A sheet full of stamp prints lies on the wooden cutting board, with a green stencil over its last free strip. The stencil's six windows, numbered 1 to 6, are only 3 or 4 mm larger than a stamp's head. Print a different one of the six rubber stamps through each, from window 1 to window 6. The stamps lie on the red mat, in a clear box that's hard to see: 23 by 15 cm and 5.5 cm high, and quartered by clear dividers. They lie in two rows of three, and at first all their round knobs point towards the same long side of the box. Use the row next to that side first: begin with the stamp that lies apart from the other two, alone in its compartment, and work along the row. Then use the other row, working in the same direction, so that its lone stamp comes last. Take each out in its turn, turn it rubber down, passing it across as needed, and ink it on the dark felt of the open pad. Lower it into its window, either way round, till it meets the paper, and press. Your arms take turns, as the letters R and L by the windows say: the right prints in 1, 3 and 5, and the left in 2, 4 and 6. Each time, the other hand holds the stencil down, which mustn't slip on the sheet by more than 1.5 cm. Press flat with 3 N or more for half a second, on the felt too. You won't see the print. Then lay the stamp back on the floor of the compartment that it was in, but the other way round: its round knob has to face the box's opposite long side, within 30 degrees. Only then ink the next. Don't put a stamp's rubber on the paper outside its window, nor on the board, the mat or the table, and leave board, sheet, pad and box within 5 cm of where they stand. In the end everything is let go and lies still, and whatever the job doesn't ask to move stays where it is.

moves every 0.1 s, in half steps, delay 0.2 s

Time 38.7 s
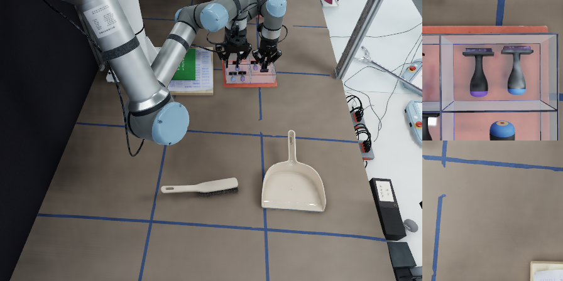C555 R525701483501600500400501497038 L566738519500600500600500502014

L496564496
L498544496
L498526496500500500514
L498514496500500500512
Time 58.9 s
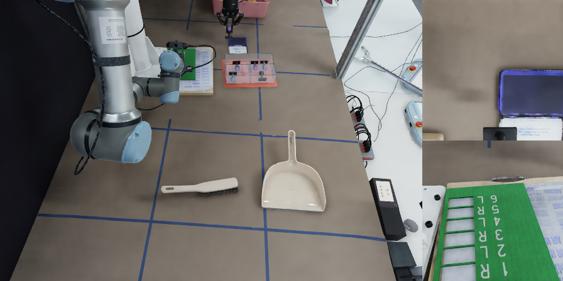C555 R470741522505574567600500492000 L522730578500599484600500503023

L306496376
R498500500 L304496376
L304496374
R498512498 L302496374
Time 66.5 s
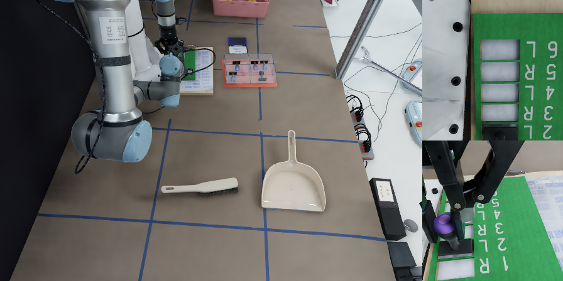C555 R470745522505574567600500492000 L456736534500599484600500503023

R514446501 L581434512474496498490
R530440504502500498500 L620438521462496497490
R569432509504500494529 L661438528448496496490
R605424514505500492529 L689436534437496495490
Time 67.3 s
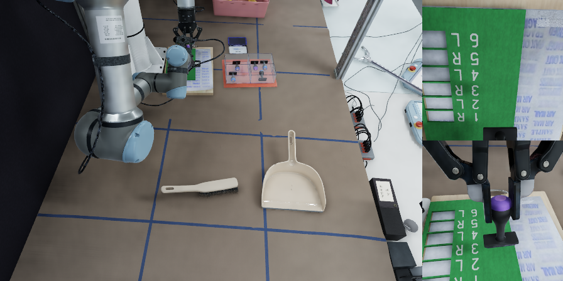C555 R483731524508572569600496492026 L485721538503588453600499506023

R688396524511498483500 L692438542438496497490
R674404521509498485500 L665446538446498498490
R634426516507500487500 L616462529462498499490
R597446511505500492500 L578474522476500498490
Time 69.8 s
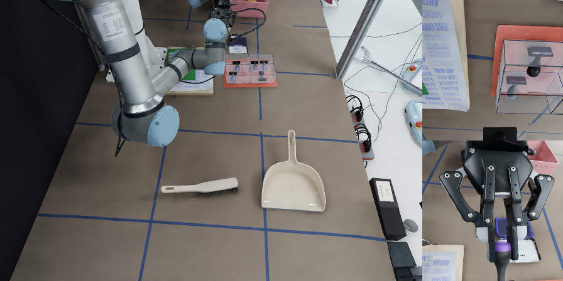C555 R520710538516568572599485493029 L519711545506564423600500508023

R502522528500500500471
R499514516500500500471
R499508510500500500471
R496504506
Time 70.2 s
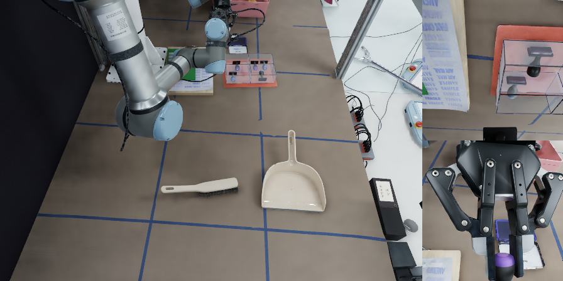C555 R521714543516568572599485493029 L519711545506564423600500508023

R496504504500500502481
R498502502500500500487
R498502502500500500487
R498502500500500500487 L498498498
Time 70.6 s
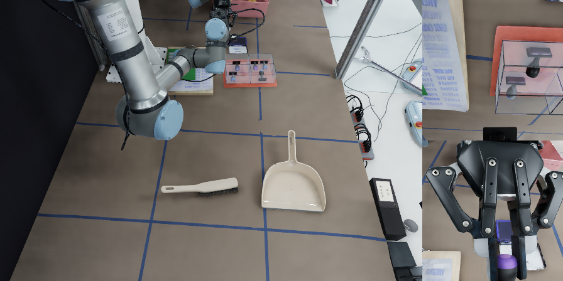C555 R520715544516568572599485493013 L520711545507564423600500509023

L498498498
L498498498
L498498498
L498498498
L498498498
L498498498
L498498498
L498498498
L498498498
L498498498500500500515
L498498498500500500515
L498496498500500500515
L498496500500500500515
L497488510500500500512
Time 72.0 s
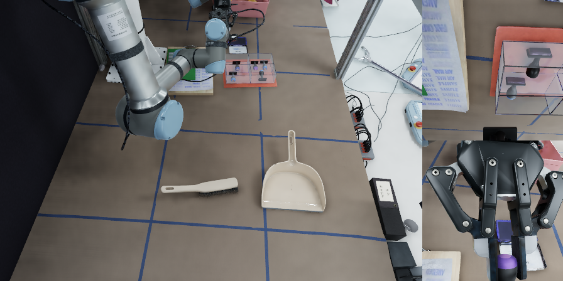C555 R520715544516568572599485493013 L520711545507564423600500509025

L496484522
L495470540
L496458556
R502502496496500500490 L503454566508500499500
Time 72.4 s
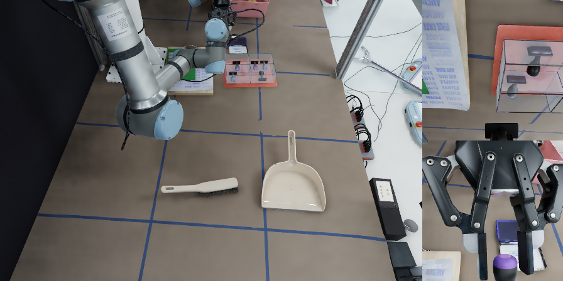C555 R520715544516568572599485493013 L519709546507564423600500509038

R506504494494500500490 L507454572516500497500
R516514477480502499490 L521470573541506483500
R529522462466502499490 L533484572562514471500
R551538436444504498490 L548502575591534453500
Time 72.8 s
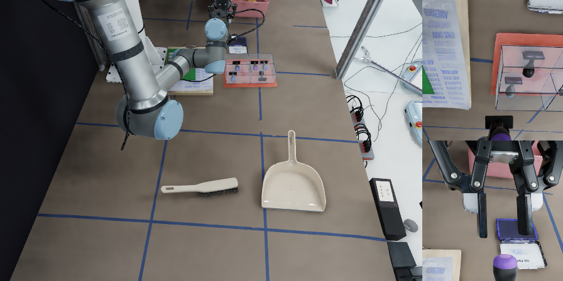C555 R520716543515569570599485493013 L519704554507567426600498508038

R568550415425504495490 L560514578614554441500
R581560398409506495490 L562518578624582437500
R588566385399506495490 L562518578632604436500
R584560388403506495490 L551514568622624445500
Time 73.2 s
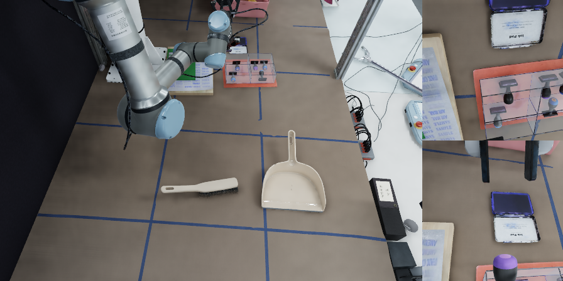C555 R526722536517584551598483495013 L525704561515587453597479491038

R576552394412504497490 L540510557609638456500
R558538417432504497490 L527504542588642467500
R544528439448502498490 L516502527571642479500
R529514462468502498490 L509502515551626486500
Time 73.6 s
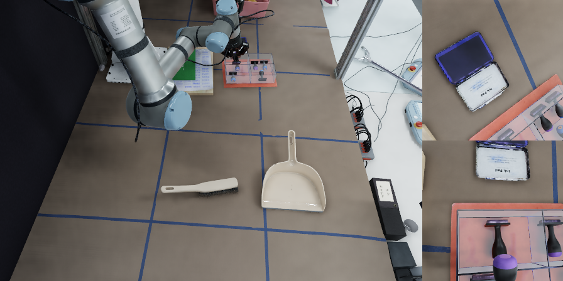C555 R536729523520597514598480500013 L531706569522597489574476437038

R518508477482500499490 L505502508538606493500
R509502489490500501490 L502504504524576496500
R506500496 L502502502516550499500
R504498498 L500502500510530499500
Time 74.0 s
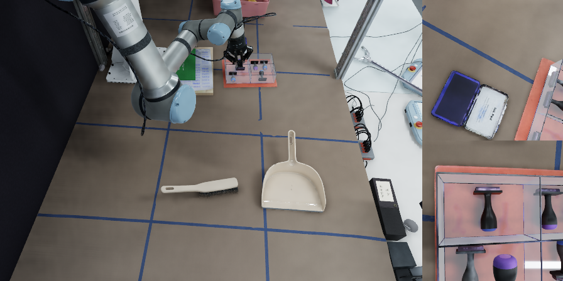C555 R539731518520598501598480502013 L532706571524597497532490406038

R504498500 L500502500506516500500
R504498500 L500504500502508500500
R504498500
hold
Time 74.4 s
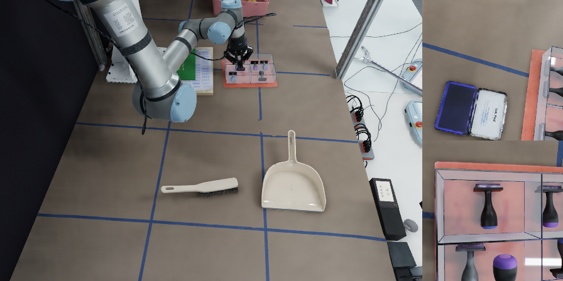C555 R539731518520598500598480503013 L532706571524597498520493402038

hold
hold
hold
hold
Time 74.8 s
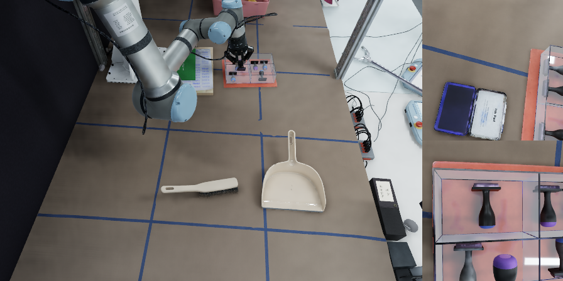C555 R540731518520598500598480503013 L532706571524597498519493402038

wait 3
R500504500500502498490
R500508498
R506528498
R508548499
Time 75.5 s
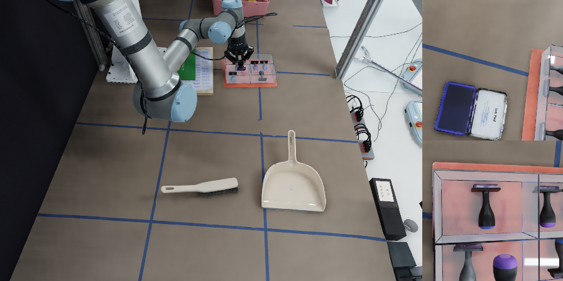C555 R540731518520598500598480502013 L532707571524597498519493402038

R512574499
R516592499
R516592501
R516586503
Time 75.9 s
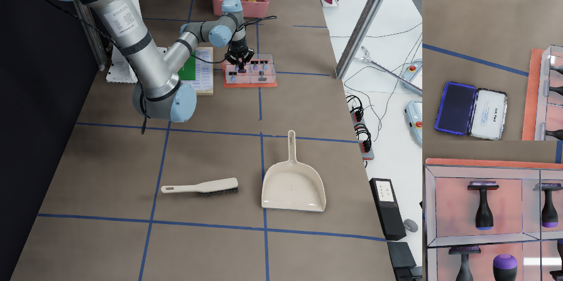C555 R541737518521598500598479502013 L532707571524597498519493402038

R512564503
R506544504
R502526502500500500514
R500514502500500500514
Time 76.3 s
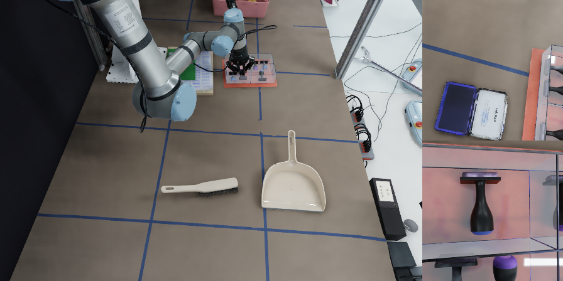C555 R543747517521598500598479502013 L532707571524597498519493402038

R500508502500500500514
R498504502500500500514
R498502502500500500512
hold
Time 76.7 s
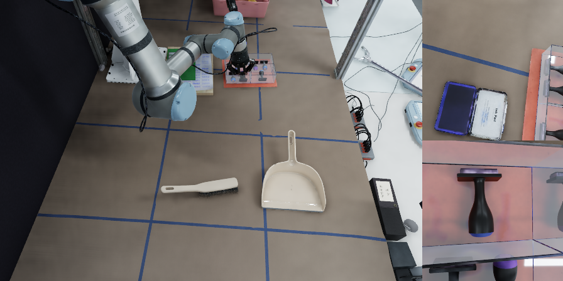C555 R543748517521598500598479502027 L532707571524597498519493402038

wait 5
R500496500
R498492500
R494470500
R490448501
R484420499
R480398495
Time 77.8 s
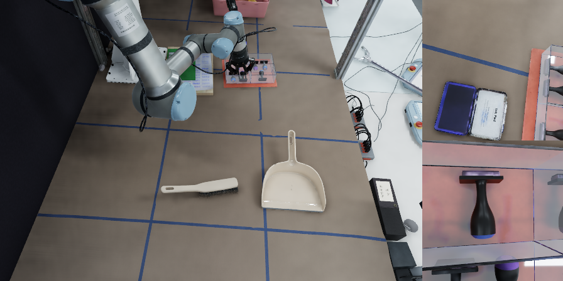C555 R543746518521598500598479502027 L532706571524597498519493402038

R475386490510510499500
R469380486518518499500
R456380473542542499500 L501504492502508502489
R445380462564564497500 L501508486504516504489
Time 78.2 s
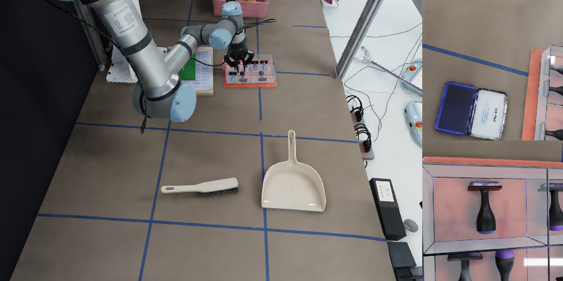C555 R540735518521598502598479500027 L532706571524597498519493402038

R428376449591590505500 L503520462511540509489
R415368438613608514500 L504532442515562515490
R407362431629618531511 L506546415518592523500
R402358427640622544511 L508558395520616529500
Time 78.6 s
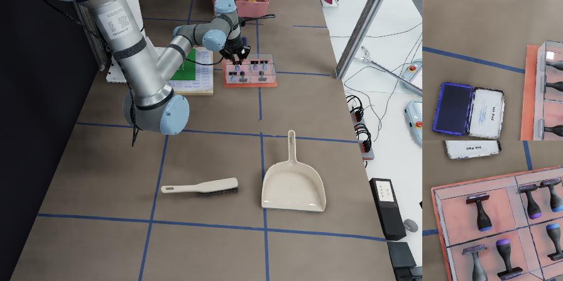C555 R533721514525594523593483466027 L532708568522598498509496401027

R409368431637620560511 L509566379518636531500
R415378434634620574511 L510570369514646533500
R430400445619620589505 L510572363509652535500
R445422456608620602500 L510574361503656536500
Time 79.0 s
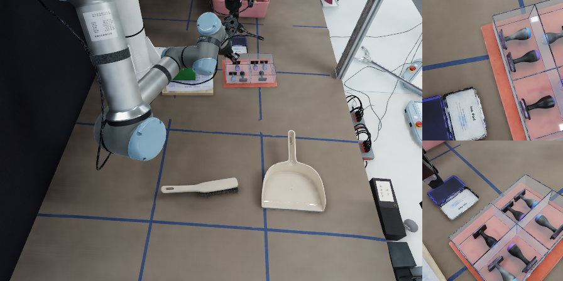C555 R523707507531577555566524429038 L533715555509600499461502408027

R462444469592616611500 L510572363497654536500
R476462478581614616500 L508570365491650537500
R487476485566602609500 L507560381488632531500
R493486490555590598500 L506552397486612527500
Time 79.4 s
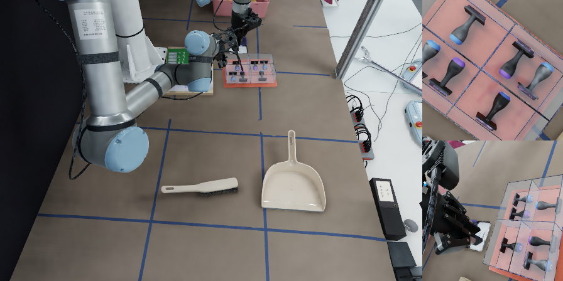C555 R517699503533564570518568429038 L534724538493600500413493450027

R497492492540566575500 L507536427488582521500
R500496494526544552500 L504524450491556515500
R500498496514526531500 L504514472495532508500
R502500496507514516500 L505508486496518504500
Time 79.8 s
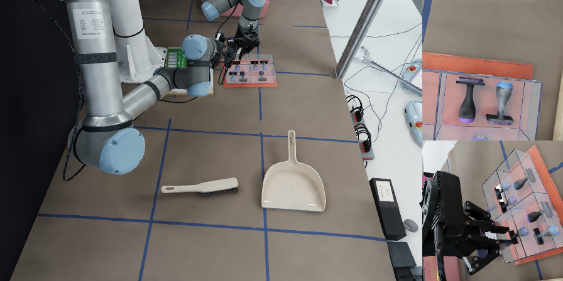C555 R516697502533561572467579448038 L535730526481598500402481493027

R502500496505508508500 L504504494498508502500
R502500496 L504502498
hold
hold
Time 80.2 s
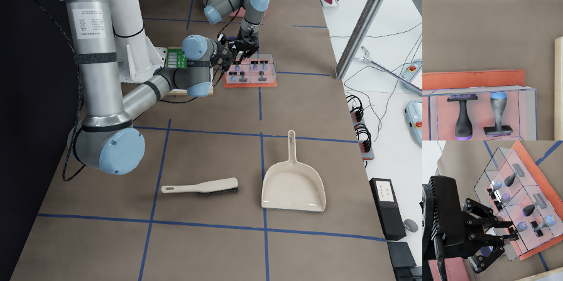C555 R516697502533561572459578453038 L535731524480598500402480500027

hold
hold
hold
hold
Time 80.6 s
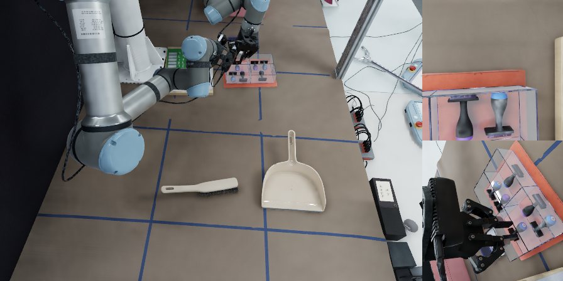C555 R516697501533561572458578453038 L535731524479598500402479500027

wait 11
L497502492
L497504484
L494520476
L490536469
L484564473
L479584482
L477594488
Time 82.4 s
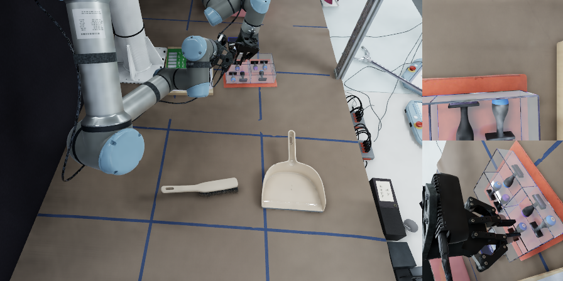C555 R516697501533561572458578453038 L535734522480598500402480500027

L477596494
L482576495
L486558497
L490536499500500502473
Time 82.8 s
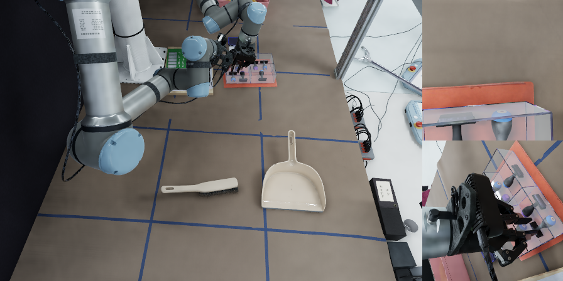C555 R516697501533561572458578453038 L532744520480598500402480500027

L494522498500500502473
L496512498500500502473
L496506498
L496504498500500500486
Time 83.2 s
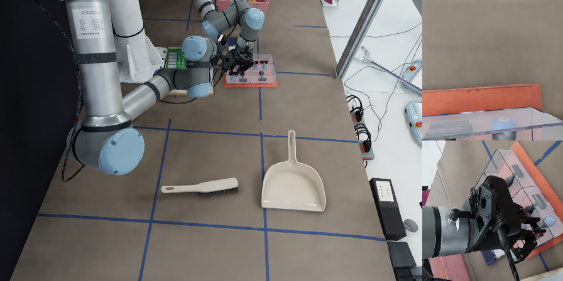C555 R516697501533561572458578453038 L532748520479598500402479500013

L496504498500500500488
L496504498500500500488
L496502500500502500488
hold
hold
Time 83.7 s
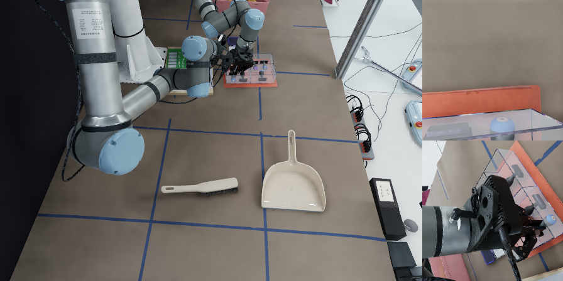C555 R516697501533561572458578453038 L531749520479598500402479500012

hold
hold
hold
hold
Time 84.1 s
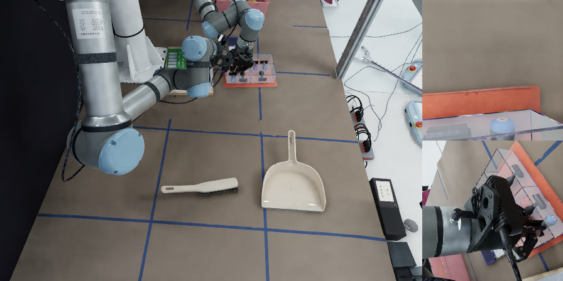C555 R516697501533561572458578453038 L531749520479598500402479501012

hold
L500496502
L502488502
L508456501
L516424501
L524394504498500500490
R500500502 L531372508496498498490
R501502516503504508500 L516378527477500494490
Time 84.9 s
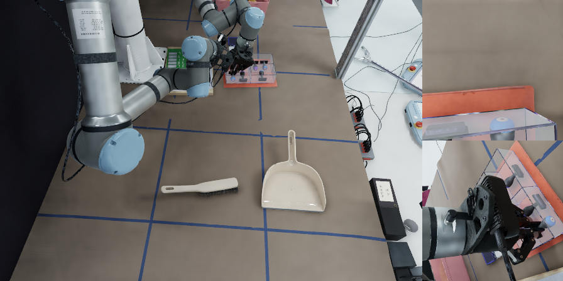C555 R516697501533561572458578453038 L532743520479598500402479501012

R502504530505508516500 L500388548461500489490
R505512574511520543500 L472400586428502477490
R506522612519532567500 L451406618401504467490
R509528654523544591500 L434408641383504461490
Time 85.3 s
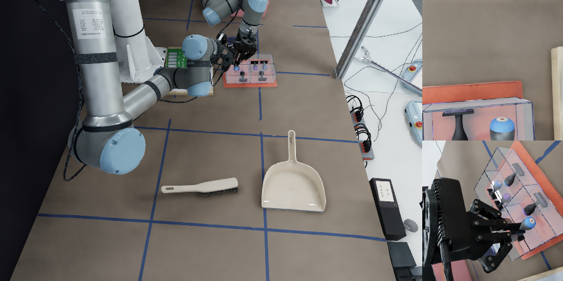C555 R517697504533561572454577456038 L533730523482598490402482503012

R510532684526554608500 L421406654372506455490
R509532682524554609500 L428414636389504460490
R509528672520550603500 L434424617405504467490
R506522630514538577500 L448442588430502475490
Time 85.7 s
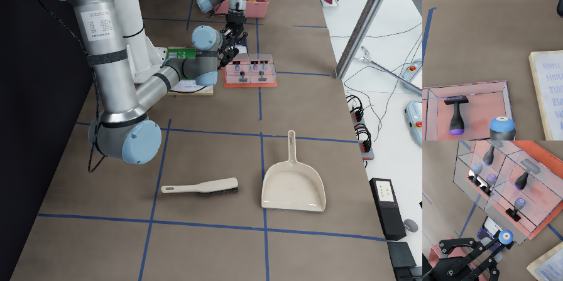C555 R518700522522564574422557474038 L527722537496586449400501509012

R503516590508526556500 L464456561455500485490
R500510554505516534500 L481472536475500492490
R500508530501508518500 L489484519488500497490
R499506516501504510500 L495490508494500498490
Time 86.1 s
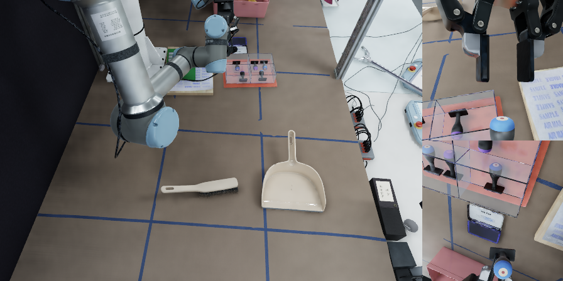C555 R519702537514565575405531490038 L521715547503568427401513508012

R499506508 L498494504
R498504504 L500496502
R498504502
R498504500
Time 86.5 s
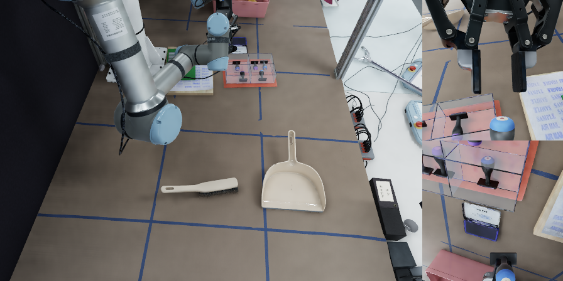C555 R519702539512565575404528492038 L520714548503566425401513508012

hold
hold
hold
hold
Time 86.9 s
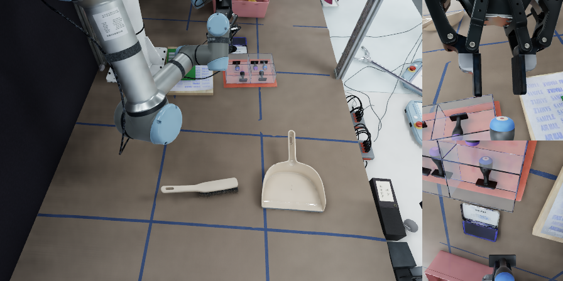C555 R519703539512565575404527492038 L520714548503566425401513508012

hold
hold
hold
hold
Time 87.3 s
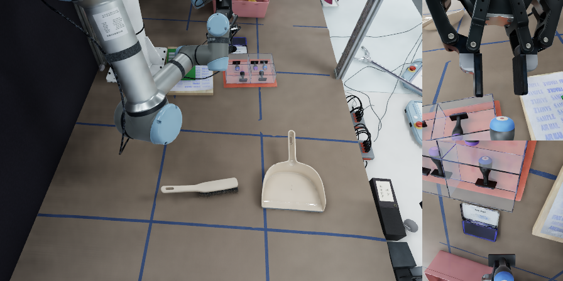C555 R519703539512565575404527492038 L521714548503566425401513508012

hold
R500502504498502498500
R501504508496502498500
R502516522
R505528536
R507534546
R508542550
R507534542
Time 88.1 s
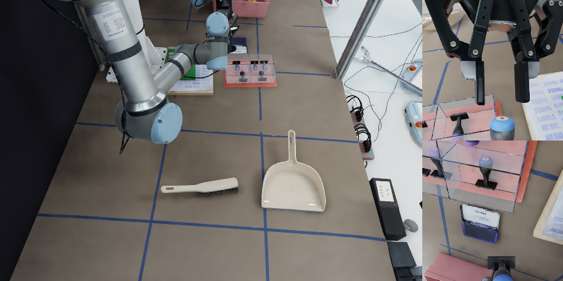C555 R519705541513567574404527492038 L521714548503566425401513508012

R504526532
R503516520498500500462
R501508512498500500462
R500504506500500500462
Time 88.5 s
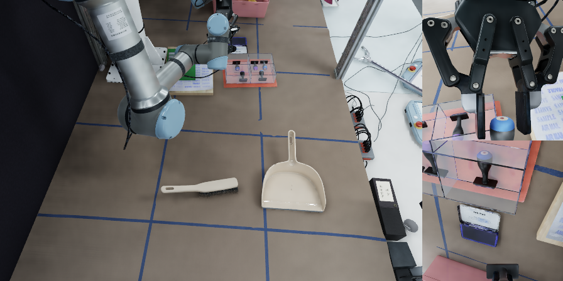C555 R520709546513567573404527492038 L521714548503566425401513508012

R500502504
R500500502500500500472
R500500502500500500477
R500500502500500500477
